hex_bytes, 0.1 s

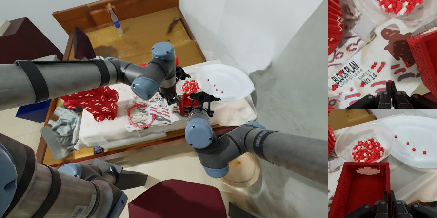R 92 584 308, 15 74 66, 97 2 -24, 7. L -50 590 350, -3 100 -4, 80 -1 -60, 5. Camera 654, -12 88 47, 99 14 0

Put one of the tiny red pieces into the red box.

800800800800800800FFF8008008007FC7FA7FAFFF
